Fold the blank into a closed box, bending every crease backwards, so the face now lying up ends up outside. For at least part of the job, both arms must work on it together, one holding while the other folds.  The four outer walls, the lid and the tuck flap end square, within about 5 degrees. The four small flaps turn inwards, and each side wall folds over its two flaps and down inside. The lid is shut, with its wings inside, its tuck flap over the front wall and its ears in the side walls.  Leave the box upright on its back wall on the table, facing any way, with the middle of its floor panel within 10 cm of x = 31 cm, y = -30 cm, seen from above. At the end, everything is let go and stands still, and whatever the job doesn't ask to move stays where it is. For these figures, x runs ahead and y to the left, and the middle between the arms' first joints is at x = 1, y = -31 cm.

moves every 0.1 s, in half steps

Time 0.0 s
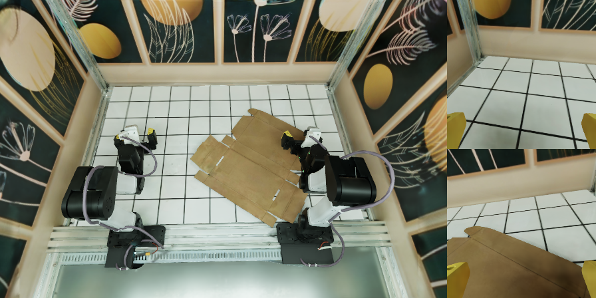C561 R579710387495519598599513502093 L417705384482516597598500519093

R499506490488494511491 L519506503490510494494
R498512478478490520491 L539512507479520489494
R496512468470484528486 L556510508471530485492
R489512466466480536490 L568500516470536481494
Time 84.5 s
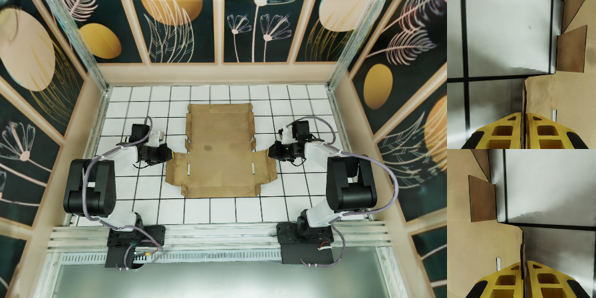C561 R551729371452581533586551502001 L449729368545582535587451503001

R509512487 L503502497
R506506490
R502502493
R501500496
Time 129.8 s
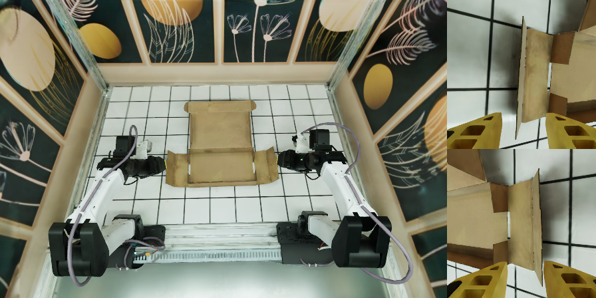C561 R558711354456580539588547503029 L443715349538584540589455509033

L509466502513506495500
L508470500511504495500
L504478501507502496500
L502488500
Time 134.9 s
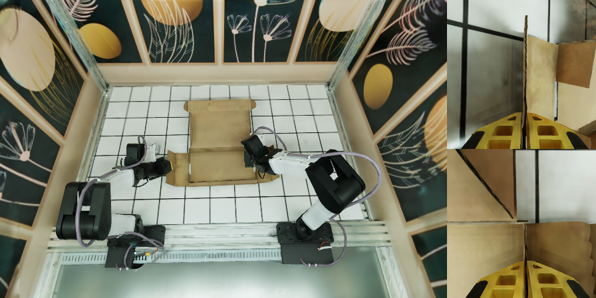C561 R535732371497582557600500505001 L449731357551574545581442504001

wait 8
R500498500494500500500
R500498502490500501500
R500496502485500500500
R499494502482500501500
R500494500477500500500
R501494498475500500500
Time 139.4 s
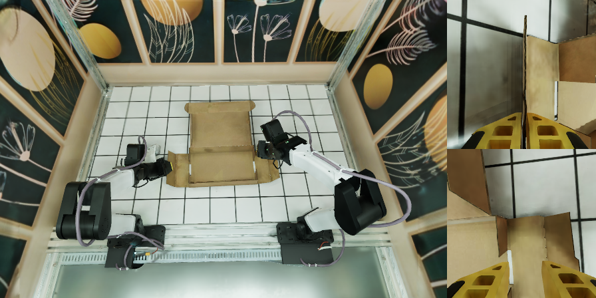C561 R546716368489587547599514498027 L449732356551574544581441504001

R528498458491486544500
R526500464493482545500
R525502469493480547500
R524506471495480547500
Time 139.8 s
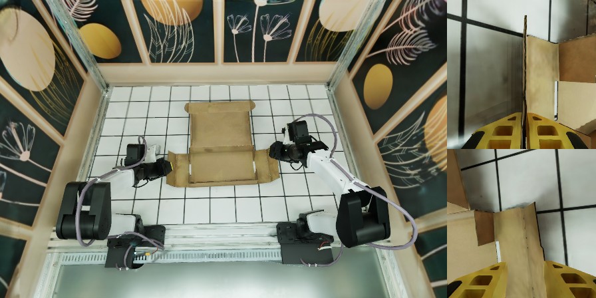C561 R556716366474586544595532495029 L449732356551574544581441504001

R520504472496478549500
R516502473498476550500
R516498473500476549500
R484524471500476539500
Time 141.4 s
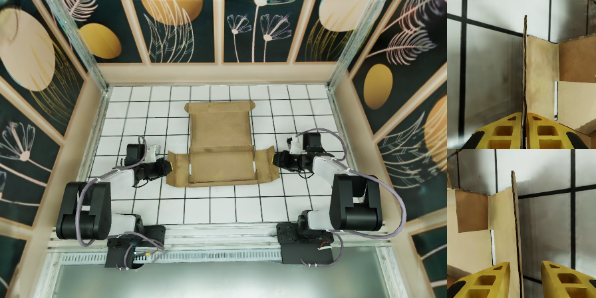C561 R556729362449577539583555501025 L449732356551574544581441504001

R478518493502498508500
R482512492504498507495
R486508495503498505495
R488506495501498506495
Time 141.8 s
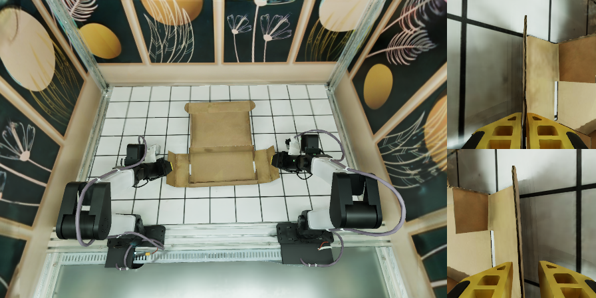C561 R555730362448576539583556501020 L449732356551574544581441504001

R488506493501498506495
R488506493501498506495
R488506493501498506495
R490504492501498504495
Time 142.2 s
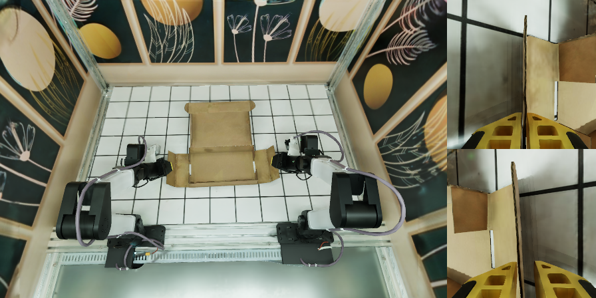C561 R554731362448576539583556501012 L449732356551574544581441505001

R493502496501498504495
R493498498501498504495
R496498499501498504495
R495498497501498504495
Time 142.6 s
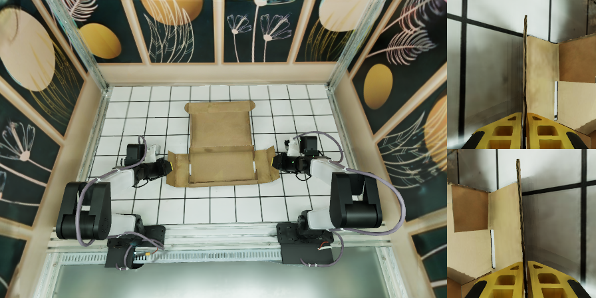C561 R554731362447575540583556502002 L449732356551574544581441505001

R495498497
R497498497
R497498497
R497498497
R497498497499500502508
R498498499
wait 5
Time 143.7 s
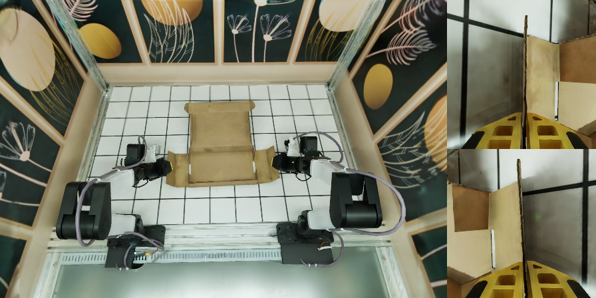C561 R554731362447575540582557503001 L449732357551574544581442505001

R495494497499500496500 L502492501499500504500
R493488498498500492500 L504486501500500508500
R489476497499500482500 L511474501499500519500
R485466498499500471500 L517460502498500525500
R479458497500502461500 L528450503498500533500
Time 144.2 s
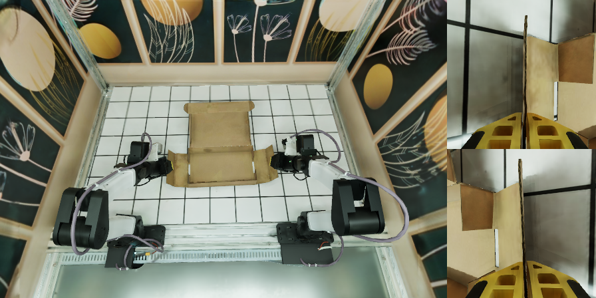C561 R551728361453578540586550504001 L450728357541580544588452505001

R472454497499502455500 L533446502497500538500
R470460495498504451500 L541452500496500540500
R474466496499506447500 L534462497495498547500
R482476494499508440500 L530476496495498553500
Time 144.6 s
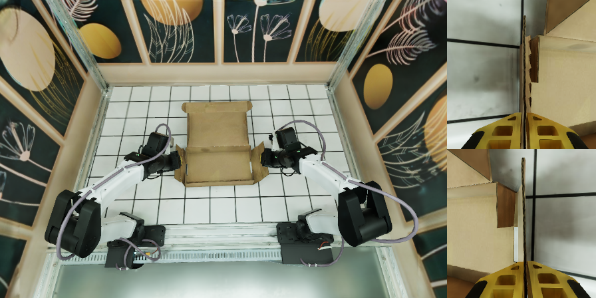C561 R541720360466585539594535506002 L459719357528586543595468504001

R490480501502508435500 L527484499495498559500
R508490506503508448500 L506496500497498546500
R514494507504508450500 L504498499499496544500
R512492507504506451500 L504500499498498542500
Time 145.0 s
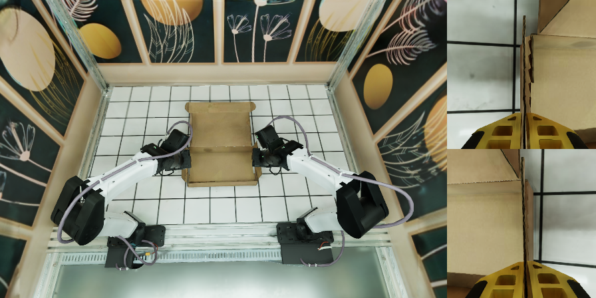C561 R536719359482591538598517506001 L465717357511590541599486504001

R510492508505504455500 L505500503499498535500
R511490512507504463500 L503500505499498529500
R510486514509504469500 L503498505502498524500
R504484517511504477500 L509496510505498519500
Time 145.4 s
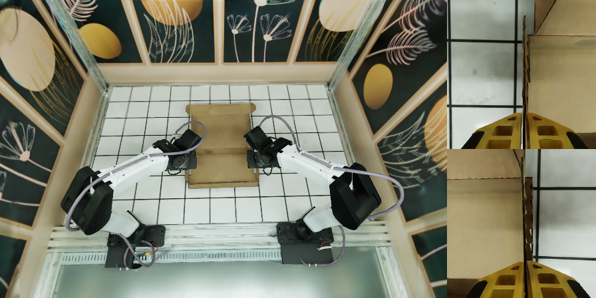C561 R535719358494593537600505505001 L467717356500592539600498504001

R501484518510504483500 L509498510505498511500
R498484517510502489500 L509498510506498507500
R499484519510502491500 L509498512505498505500
R499488521510502489500 L512502514505498505500
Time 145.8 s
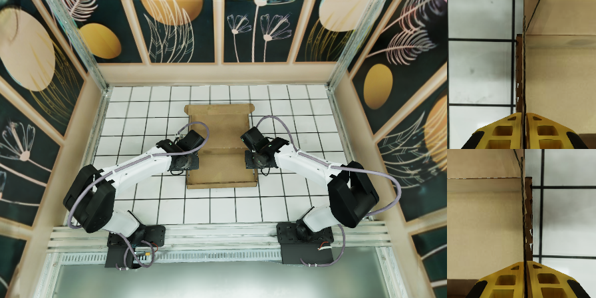C561 R534720358494593537600504505001 L468717356499592539600499504001

R497490521510502489500 L512504514505500505500
R497494521510502489500 L512506514505500503500
R495494520512502491500 L514506515505500503500
R497494519510502491500 L516504514
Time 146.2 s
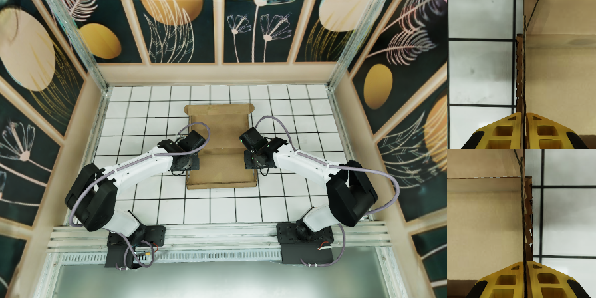C561 R533720358496593537600503505001 L468718356498592539600501504001

R497492521511502493500 L516504513
R497492521511502493500 L516500513
R497492521511502493500 L516500513
R497492521511502493500 L516500513
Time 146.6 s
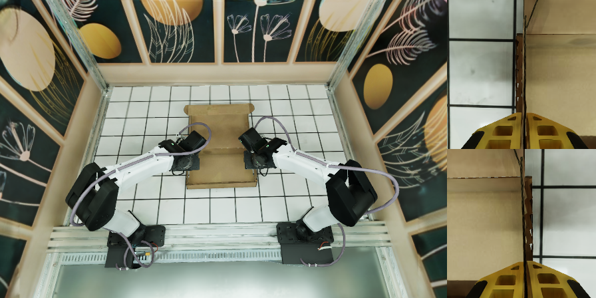C561 R533720358496593537600502505001 L468719356497592539600502504001

R497492521509502494500 L516500513
R499492519509500496500 L515500511
R500492515508500498500 L515498509
R499490511506500500500 L514496505503500495500
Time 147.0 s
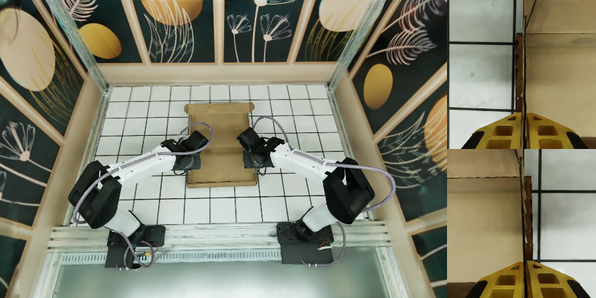C561 R533720359500592539600499504001 L469719357496592540600503504001

R496490509 L511496503
R496492507 L509498502
R494492508 L507498502
R493492506 L505498503
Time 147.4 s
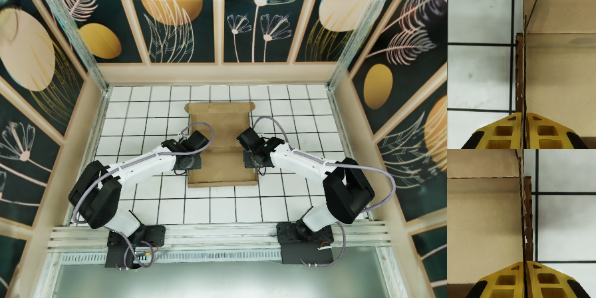C561 R534720359501592539600497504001 L469719357496591541600502505001

R493492506 L505498503
R493492506 L503498503
R493494506 L503498503
R493494506 L503498503
R493494506 L503498503
R493494504 L502498501
R495494503 L502500501
R495494503
R495494503
R495494503
R495494503
R495494503
R494496501
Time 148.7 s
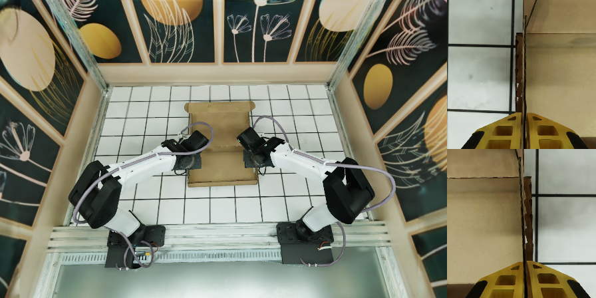C561 R534720360500592540600498504001 L469718358496591541600502505001

R494494501
R496496501
R496496501
R496496501
R496496501
R496498501
R496498501
R496498501
R496498501
R496498501
R496498501
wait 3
R492498500501500504517 L510498498499500496517
R485494500500500506517 L514494498500500492517
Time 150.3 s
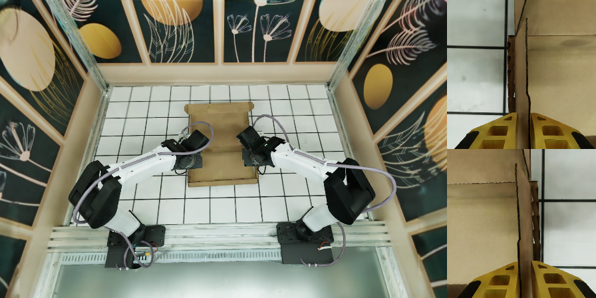C561 R530717362494590543600504506013 L473718358502591542600496503012

R492498492497500505527 L507492496499500496528
R519516477488504493518 L483494492498496507519
R535536466482506488509 L477498489496494507510
R536544464480506487500 L475500490497492505500
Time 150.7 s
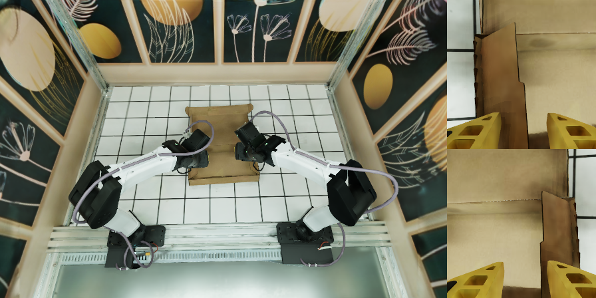C561 R522712365481586547598517508035 L479717359513590542599485500035

R534546464481506490500 L475502490497492503500
R536548464479506491500 L472504489497490503500
R538568461479506491500 L467526486495490505500
R541592460478506487500 L463546485496490507500
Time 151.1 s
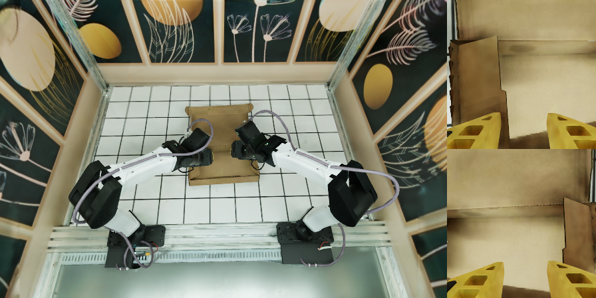C561 R518711365472583548596527509035 L484716360522587544597475500035

R547608457479506481500 L458558482493490514500
R549612458477506475500 L459560484494490518500
R548612461478506472500 L462560487493490520500
R548618461477506469500 L459570484492490525500
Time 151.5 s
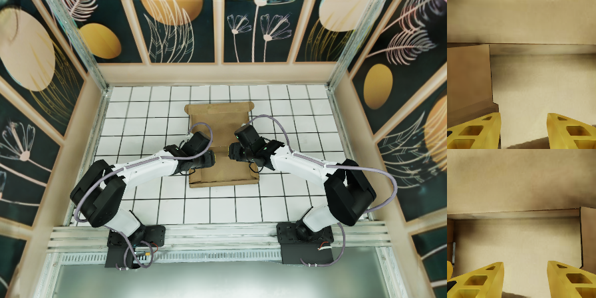C561 R515714366468581549594532510035 L486720361527585545595470499035

R557600456475508465500 L450550482490490527500
R565576456474508463500 L443524479491490529500
R570552459476508463500 L440502482491490531500
R572540459476508461500 L440488482491490531500
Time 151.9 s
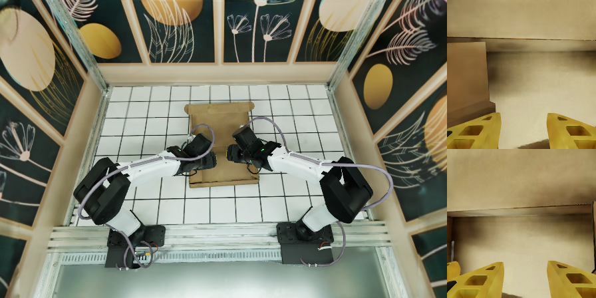C561 R514716365468582548594532510035 L487721360527586544596470499035

R585536460476508456500 L427484482491490537500
R599540460477508450500 L412488479491490544500
R613552459478508446511 L395502475492490548511
R620560461479510443511 L387508477492488550511
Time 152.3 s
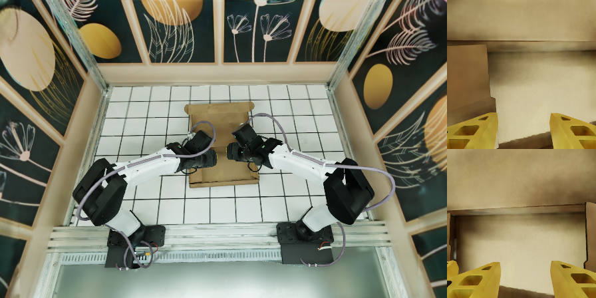C561 R515713364470583546595529509043 L487718360525587543596473499043

R621562465481508443505 L385512480494490551506
R613560467482508445500 L394512482496490549500
R611560467482508447507 L395514484495490547507
R609560466482508447507 L395512484495490547507
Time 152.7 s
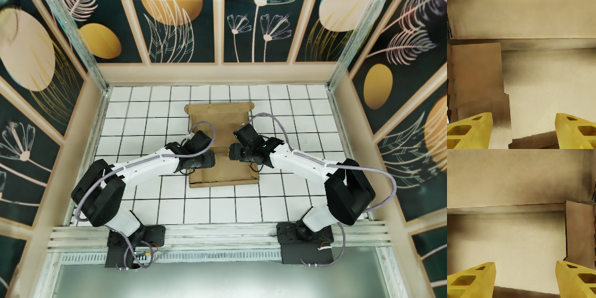C561 R519714364475585547597524508051 L484719359520588542598478499051

R609558466482508447500 L392512482495488547500
R611558465482508447500 L390514481496490549500
R613558465482506447500 L390514481494490549500
R610558463483506449500 L394516480493490547500
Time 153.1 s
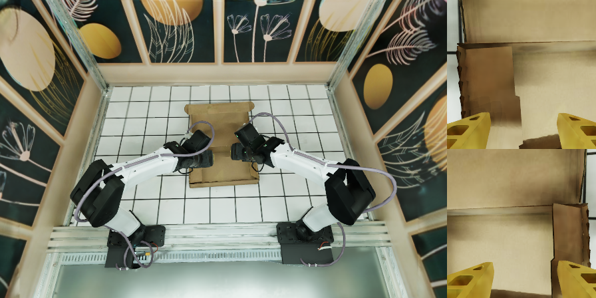C561 R521714365479585548598520508052 L481719360517589543598482499052

R604558461481506451500 L397516477493490545500
R599560458480506454500 L403514477494490543500
R598562456478508454500 L405514477494490541500
R598562456478508454500 L407514476494490541500
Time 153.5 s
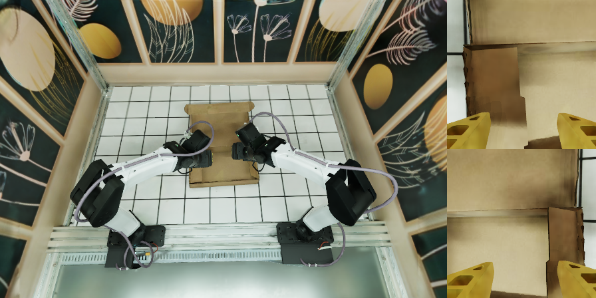C561 R522714366480585548598518509052 L480719360515589544599483499052

R596562457478508454500 L407514476492490541500
R590560456478506456500 L413516475492490539500
R574550458480504464500 L427518473491492535500
R553536466484504471500 L442518476491494529500
